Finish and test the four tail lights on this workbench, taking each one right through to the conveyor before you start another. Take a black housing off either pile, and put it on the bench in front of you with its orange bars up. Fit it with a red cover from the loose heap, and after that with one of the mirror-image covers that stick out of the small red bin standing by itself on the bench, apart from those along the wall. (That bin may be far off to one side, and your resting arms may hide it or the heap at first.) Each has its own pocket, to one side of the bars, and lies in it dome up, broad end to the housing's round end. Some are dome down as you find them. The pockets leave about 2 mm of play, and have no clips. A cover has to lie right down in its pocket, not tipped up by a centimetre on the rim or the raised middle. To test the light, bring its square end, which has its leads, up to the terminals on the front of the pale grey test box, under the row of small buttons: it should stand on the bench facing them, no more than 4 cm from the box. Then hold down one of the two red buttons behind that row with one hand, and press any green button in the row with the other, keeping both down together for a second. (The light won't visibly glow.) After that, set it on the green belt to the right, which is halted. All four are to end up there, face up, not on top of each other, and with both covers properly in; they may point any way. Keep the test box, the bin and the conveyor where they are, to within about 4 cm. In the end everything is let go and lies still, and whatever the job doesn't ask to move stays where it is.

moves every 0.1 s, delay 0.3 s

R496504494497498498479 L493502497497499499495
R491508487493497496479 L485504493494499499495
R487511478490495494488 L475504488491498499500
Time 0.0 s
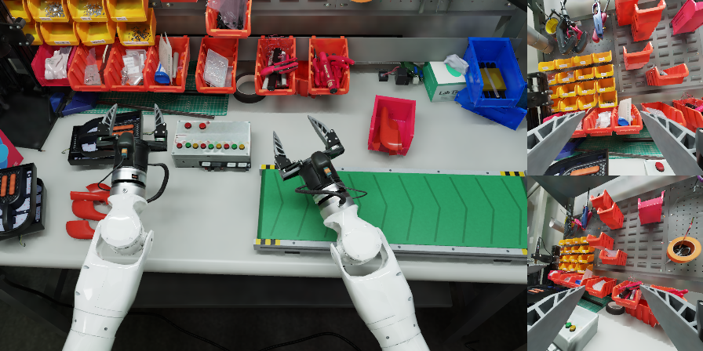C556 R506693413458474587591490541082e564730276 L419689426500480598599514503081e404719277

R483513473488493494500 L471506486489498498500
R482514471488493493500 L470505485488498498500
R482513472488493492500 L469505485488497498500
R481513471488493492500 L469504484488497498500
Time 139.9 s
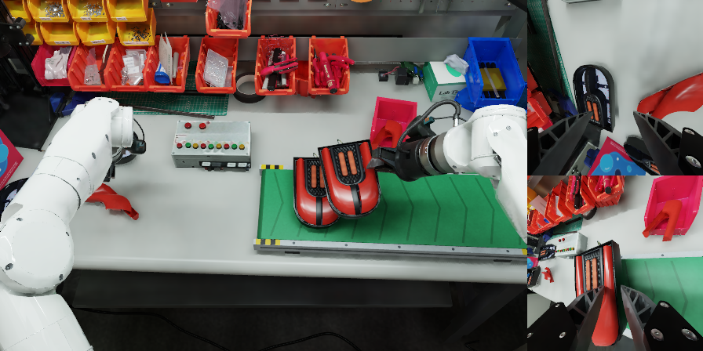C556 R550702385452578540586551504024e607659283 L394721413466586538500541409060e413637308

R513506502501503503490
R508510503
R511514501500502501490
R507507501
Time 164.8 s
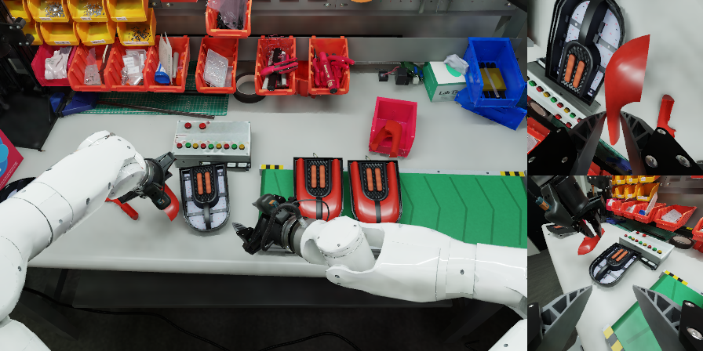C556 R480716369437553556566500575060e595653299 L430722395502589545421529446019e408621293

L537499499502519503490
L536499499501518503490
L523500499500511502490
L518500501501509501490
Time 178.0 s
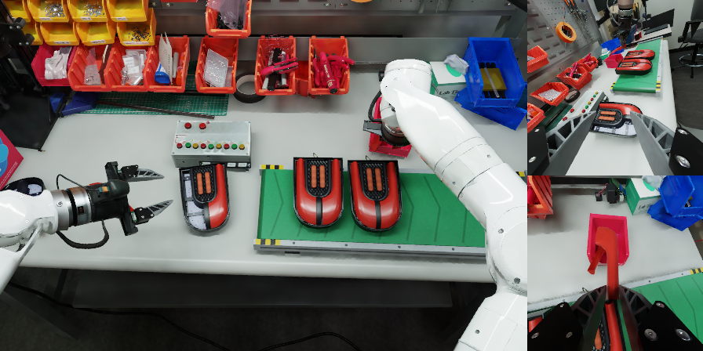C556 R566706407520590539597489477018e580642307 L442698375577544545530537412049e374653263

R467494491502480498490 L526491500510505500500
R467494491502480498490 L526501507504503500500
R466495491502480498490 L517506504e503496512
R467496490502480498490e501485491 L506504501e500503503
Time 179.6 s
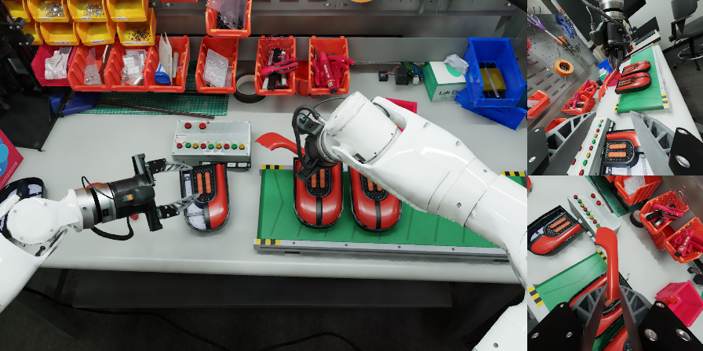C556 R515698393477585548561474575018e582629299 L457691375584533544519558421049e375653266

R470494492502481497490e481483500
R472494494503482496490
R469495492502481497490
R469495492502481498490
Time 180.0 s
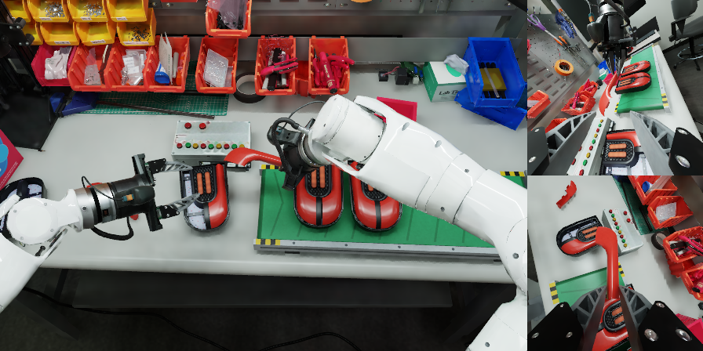C556 R502697388467585542537471588018e577626300 L457691375583533544519558421049e375653266

R482497496501489499490
R484498497501491499490
R481497496502489499490
R480497494501488499490
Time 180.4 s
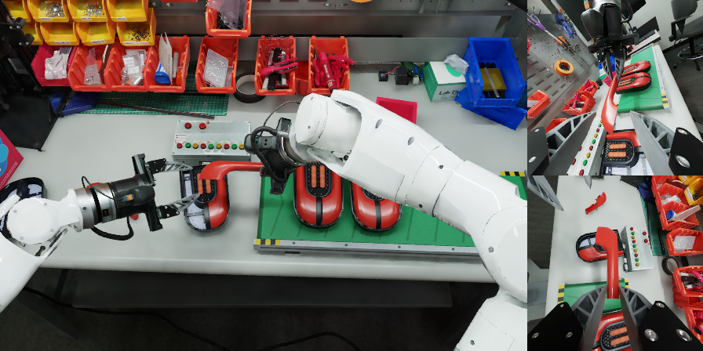C556 R491695385460585535513467594018e571623301 L457691375583533544519558421049e375653266

R488498497501493499490
R490498498501495499490
R489498497501494500490
R489498498501494500490
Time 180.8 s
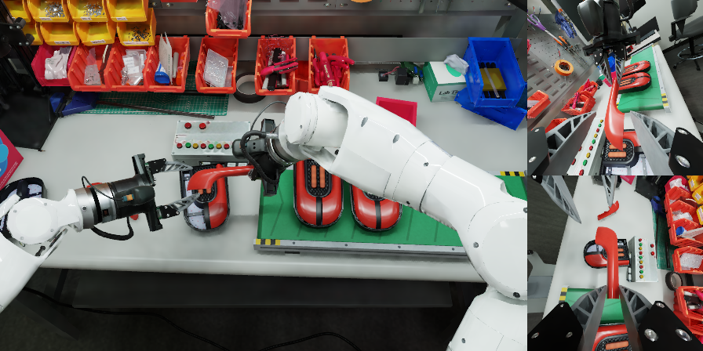C556 R484694383457585530499466594018e567622303 L457691375583533544519558421049e375653266

R492498498500495500490
R491498498500495500490
R491498499501495499490
R491499498501495499490
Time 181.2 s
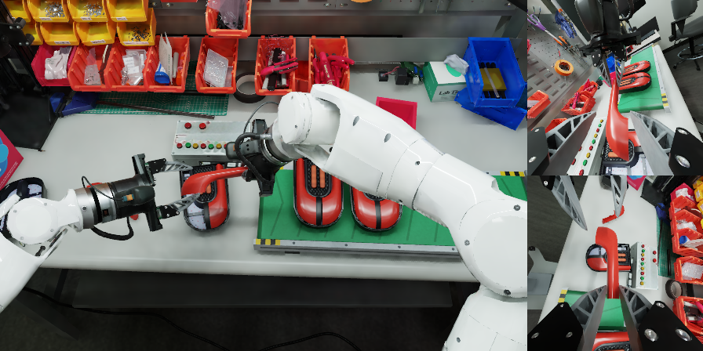C556 R481694382455585528491465593018e565622303 L457691375583533544519558421049e375653266

R494498498e500503503
R498499499
R499498500
R500499500
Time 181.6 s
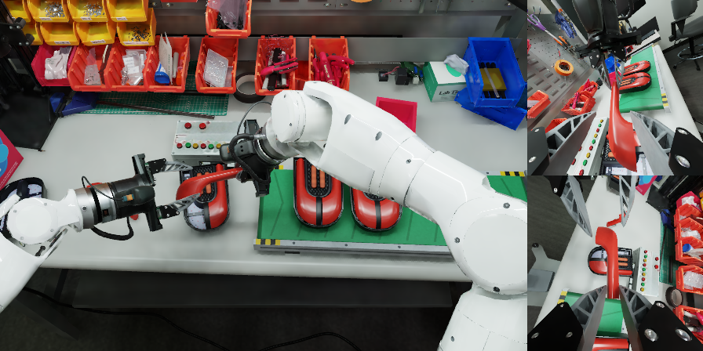C556 R478694382455586526485464592018e563622304 L457691375583533544519558421049e375653266

hold
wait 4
L505507504502499501483
L510512507503499502483
L511511503501501502489
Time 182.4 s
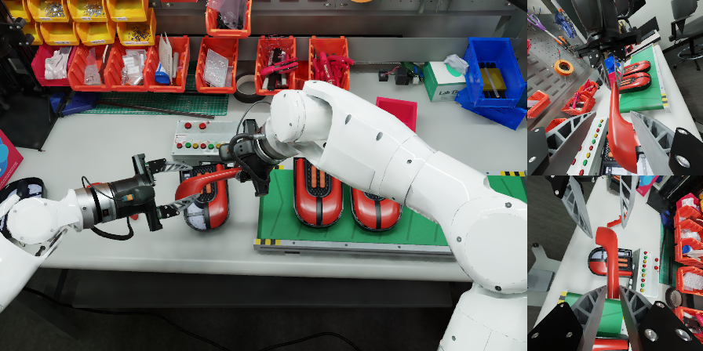C556 R478693381454585525485464592018e563623305 L457691375583533544519558421049e375653266

L510507502
L509504504
L509503504
L508502504
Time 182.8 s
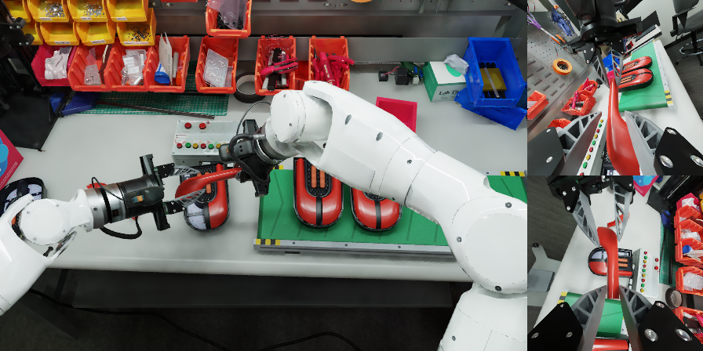C556 R478693381454585525485464592018e563623305 L459694377582534545518560422033e376652268

L507502503
L507502503
L507502503
L507501503
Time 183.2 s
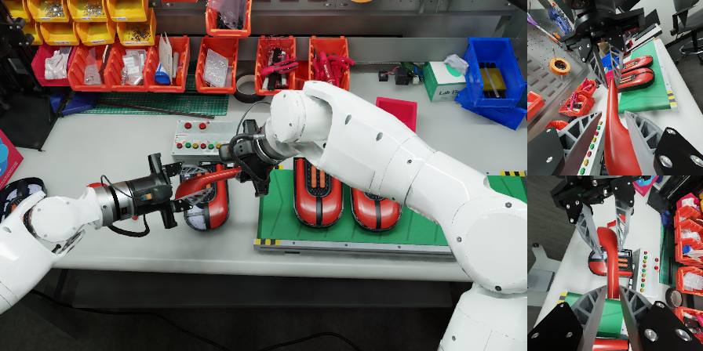C556 R478693381454585525485464592018e563623305 L462696379582535545518560422033e377650272

L504500502
hold
hold
hold
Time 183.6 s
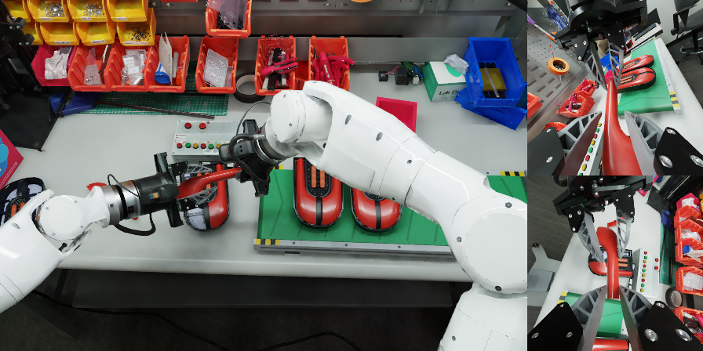C556 R478693381454585525485464592018e563623305 L465697380582535545518560422033e378649274

hold
hold
hold
hold
L500500500500500500475
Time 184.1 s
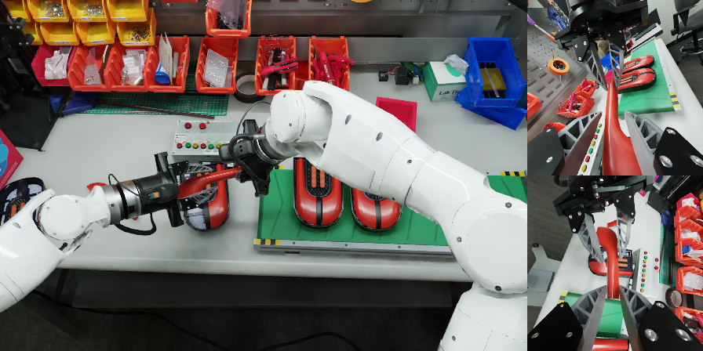C556 R478693381454585525485464592018e563623305 L465697380582534545518560422033e378649274

L500500500500500500475
L500500500500500500486
L500500499500500500488
L500500499500500500488
L500501499500500500488
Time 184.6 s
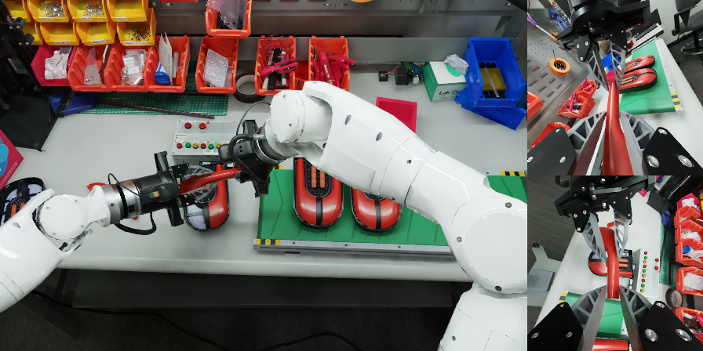C556 R478693381454585525484464592018e563623305 L465697380582534546518560422021e378649274

hold
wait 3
R500500501500501500523
R500500501500501500523
R500500500500500500517
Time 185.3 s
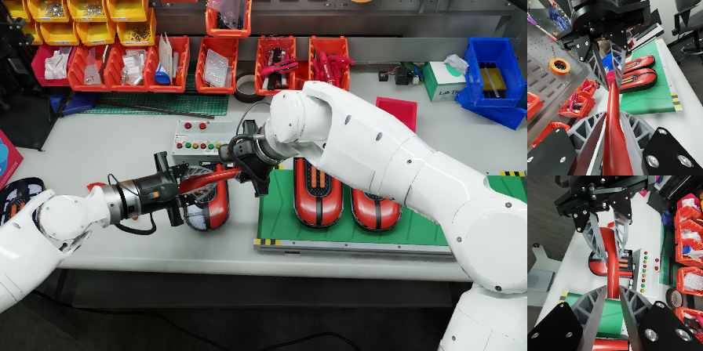C556 R478693381454585525484465592018e563623305 L465697380582534546518560422020e378649274

hold
hold
hold
hold
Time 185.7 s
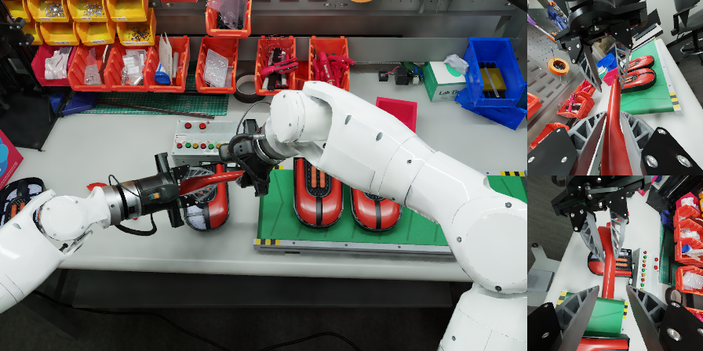C556 R478693382455585526485464592040e564623305 L465697380582534545518560422019e378649274

R503492497
R507485495
R512478493500502503500 L503493506500497497490
R514477489499504505500 L507487511499495493490
R509493489498509508500 L513481515499493490490
R501509490498513511500 L516478518498491489490
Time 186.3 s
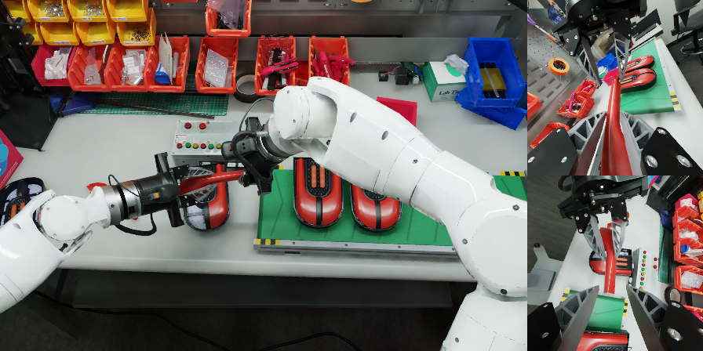C556 R480690380454585525486465592040e566622303 L465696381582533546519560422019e378649274

R498523488496513512500 L518476519498490488490
R497525488495512513500 L519476519498491487490
R497526489496513513500e529529500 L517480519497490487490
R497526489496513513500e527531500 L514483520496488488490
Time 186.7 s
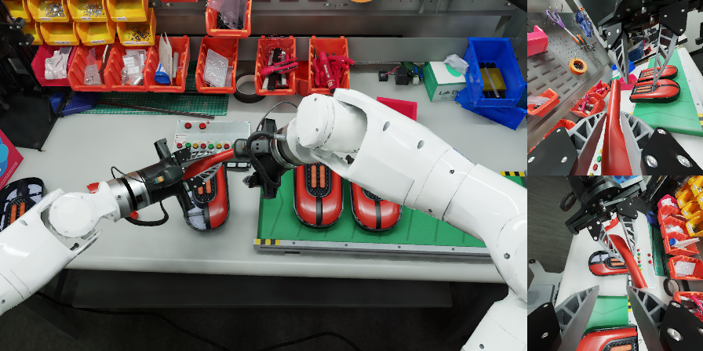C556 R482689378448580531504466594040e575624299 L468688388580522557538555425019e379648276

R496526487495513513500 L510489519495487489490
R497525489496513513500 L507493518494486489490e505503512
R496525489496513513500 L504500517493486490490e505504512
R496526488496513513500 L503502516493486491490
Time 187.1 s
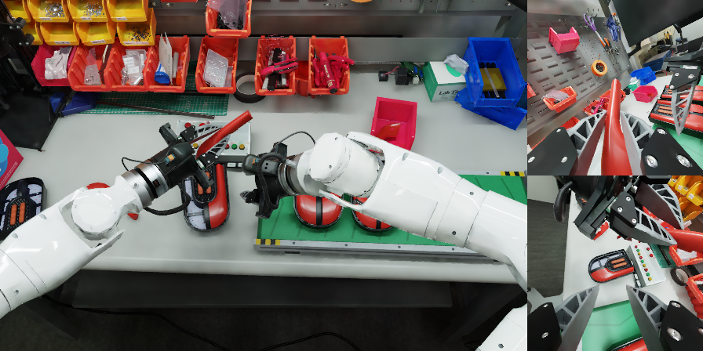C556 R482698375441571539529474592040e586634299 L472679398571510570561542433019e382647281

R496526488496512513500 L499508514492486492490
R496526488495512513500 L498511511491486493490
R497526489495513512500 L494518507491485495490
R497526488496512511500 L493521503491485497490
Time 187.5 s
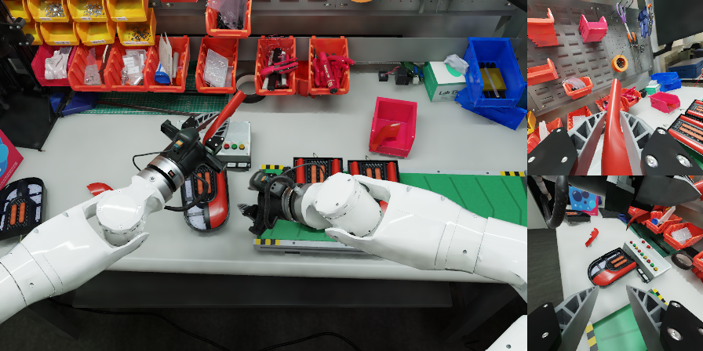C556 R481707373437561548551485585040e592644298 L471678407554508584580526446019e384647285

R498517490497506506500e504519501 L491527500489485498490
R499509493498501502500e503511500 L490528498489486498490
L489529494489486500490e507505511
L487530491489486501490e507506511
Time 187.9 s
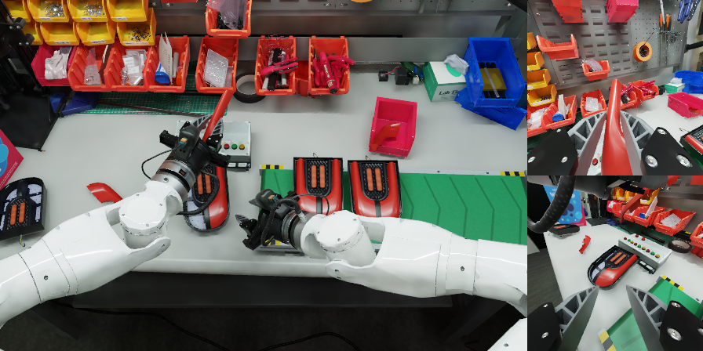C556 R480715370437553556566498576040e595651299 L465686410533516593592514464019e387647290

L489528487490487501490
L487528484490488503490
L488527481491489504490
L487525480491489504490
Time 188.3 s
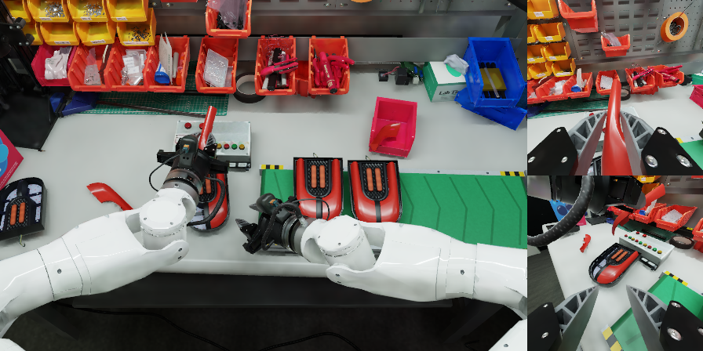C556 R480716369436553556566500575040e595654299 L458697408512531594598509485019e390648294

L488525480491490504490
L488524481491491504490
L495515488495495502490
L496513490496496502490e503506506
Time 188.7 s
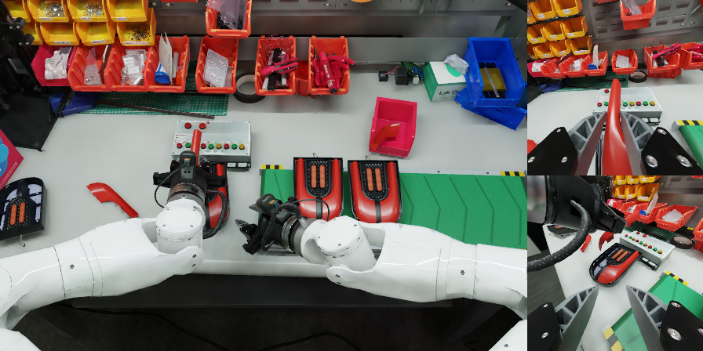C556 R479716369436553556566500575040e595654299 L450708401493543590599513502019e393647297

L494516489495495502490
L495518489495495502490
L497511493497497502490
L500510497
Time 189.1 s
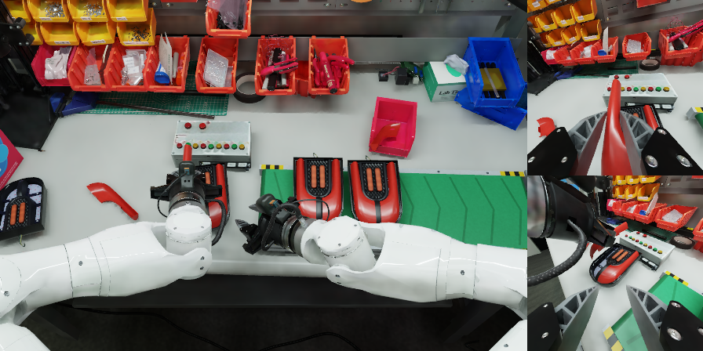C556 R479716369436553556566500575040e595654299 L445715396482550585598517510019e395648299

L500511498499499500490
L500511498
L500509498
L500508499499500501490e506495504
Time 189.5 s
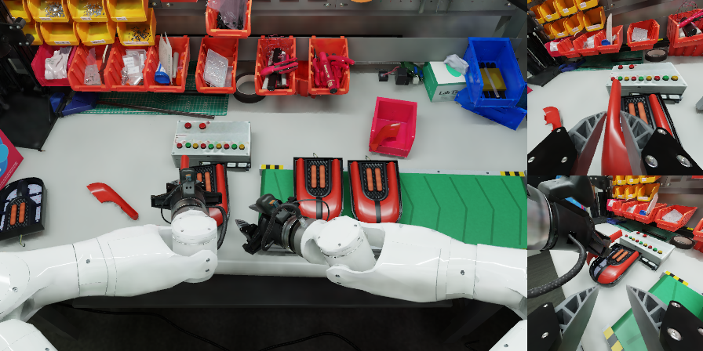C556 R479716369436553556566500575040e595654299 L444720393478553582597519514019e396649301

L500509499e507494504
L500506500500499501490
L500505499
L501503499
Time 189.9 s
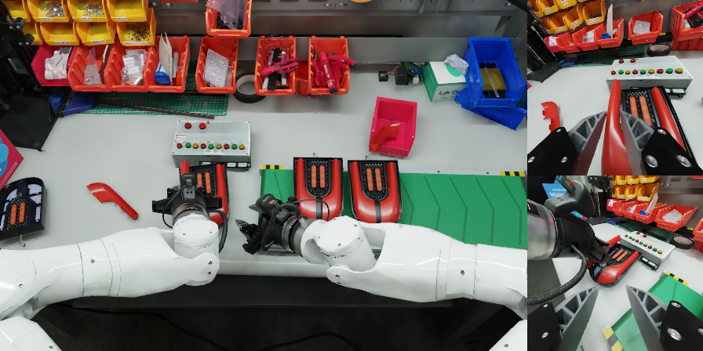C556 R479716369436553556566500575040e595654299 L443724393477554581597520515019e397649302

L501502499
hold
hold
hold
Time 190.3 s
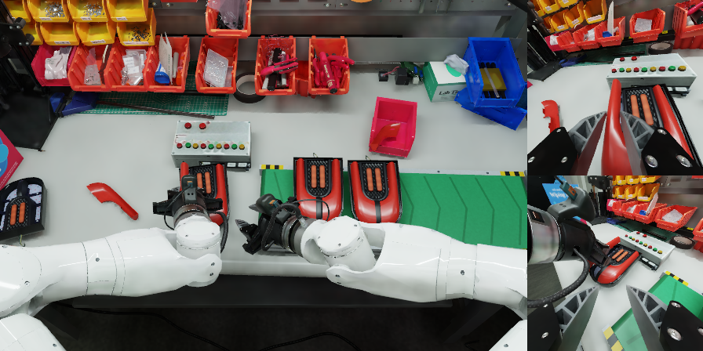C556 R479716369436553556566500575040e595654299 L443725392476554581597520516019e398649303

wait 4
L500504501499498498490
L500507501498496496490
L500506502499495495490
L500505502500497497490
L500507501e506498504
L500508501e507496504
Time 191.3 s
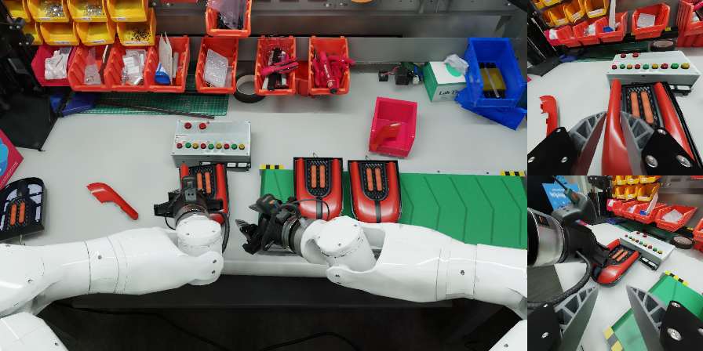C556 R479716369436553556566500575040e595654299 L443727392475556579597517519019e399650304

L499503501
L499500501
L500498502
L499499501
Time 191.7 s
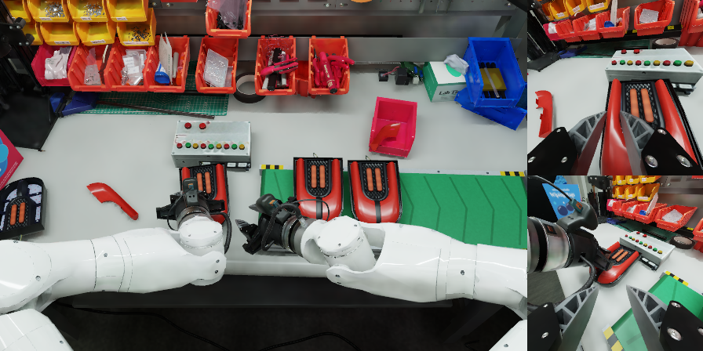C556 R479716369436553556566500575040e595654299 L444730392475556579597516520019e401650305

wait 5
L500500500500500500527
L500500500500500500527
L500500500500500500520
L502501500499500500505
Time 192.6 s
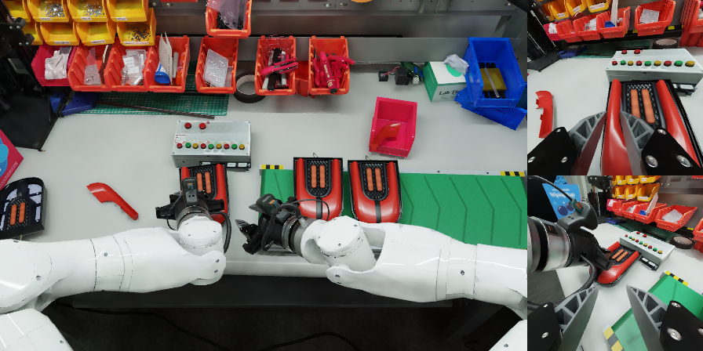C556 R479716369436553556566500575040e595654299 L443730393474556579597516520022e401649305

L502501500
L502501500
L502501499
L503490496
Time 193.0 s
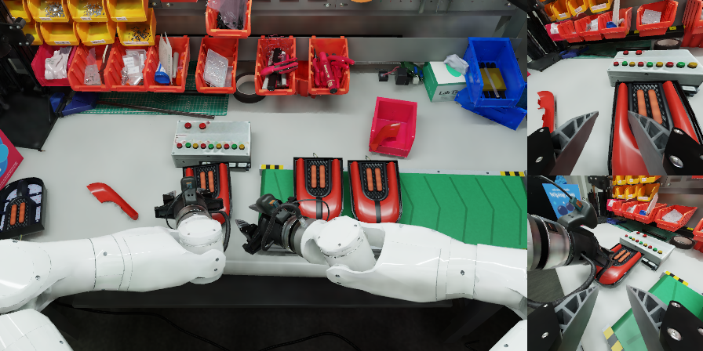C556 R479716369436553556566500575040e595654299 L443729393474556578596516521043e401649305

L505480493
L505471492
L503470493
L502480496
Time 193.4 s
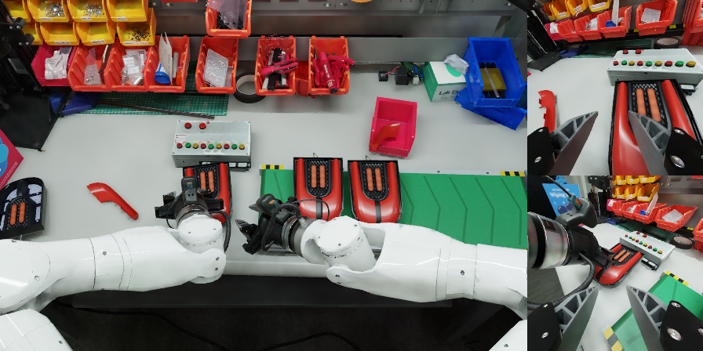C556 R479716369436553556566500575040e595654299 L443728392474557578597516521044e401648305

L501491500
hold
hold
hold
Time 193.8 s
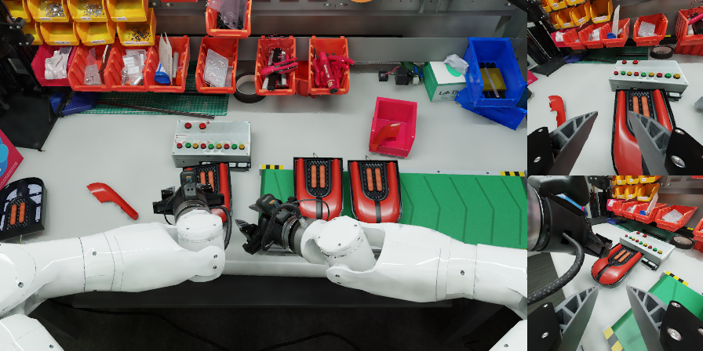C556 R479716369436553556566500575040e595654299 L445719390474557578597516520045e399645302

hold
R500499509498502499460 L498498507500502499460
R500498517497503498460 L498497515500504499460
R499495529497503496475 L495495525499505498468
R499495535496504495495 L495495530499506497488
R499493539496504496500 L492494533499505496500
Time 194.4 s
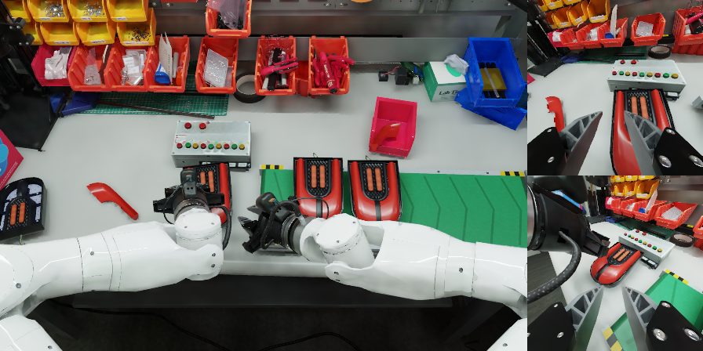C556 R480717370437555556567501574016e594653300 L445719391477558578597515518022e398645302

R499493539496504496500 L493494533499506497500
R500493539496505495500 L493493533499506497500
R498493538496505495500e474499518 L493494532499506496500
R497493538496504496500e473501518 L493494533499506496500
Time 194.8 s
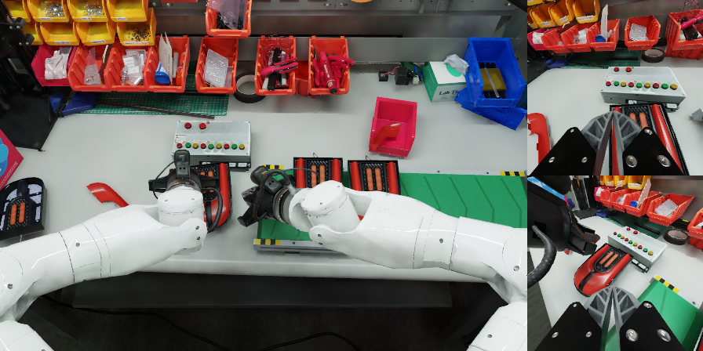C556 R479716383444562555571502570000e586650306 L444718402487560579599511508000e396645300

R497495537496505497500 L493495532499506497500
R499497524498503498500 L495497520499503499500
R498497520498502498500 L496498517499503499500e501507504
R500499521496503497500 L499499518499505498500e502508505
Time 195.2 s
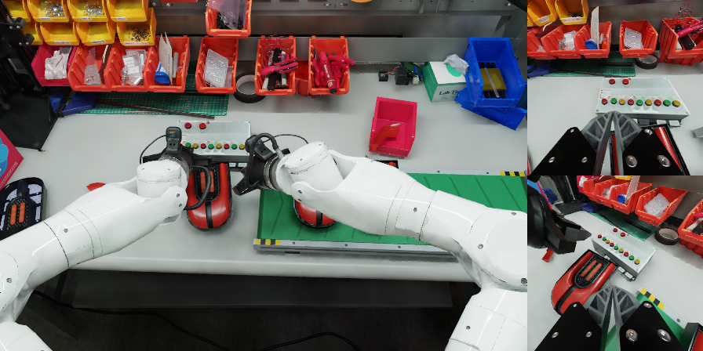C556 R479714398452569554575501566000e576649312 L443716415499562578600506497000e396646300

R499497522497503497500 L496498519500503498500
R498498514 L496499513500502499500
R499499511499501499500 L499499510499502499500
R500500511498501499500 L498499510
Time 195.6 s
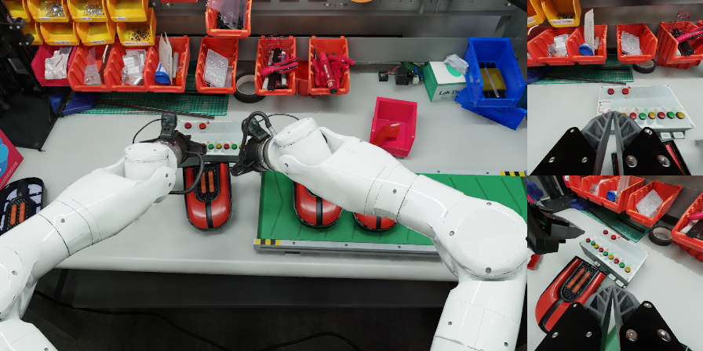C556 R479713407457573553578501563000e568648316 L442715422505563577600503491000e397647301

R500499511498502499500 L499499510500502499500
R500500509 L500500508
R499500508499501499500 L498501507499501500500
R500501508499501498500 L499500506499502500500
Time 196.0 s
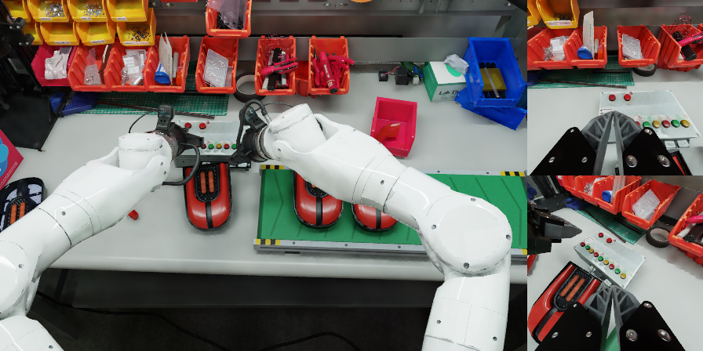C556 R479712411459575552579501561000e563648318 L441714427508564577599501489000e398648303

R499500508 L499499507
R499500506499501499500 L498500506
R500501503e492494500 L500501503
Re496494499
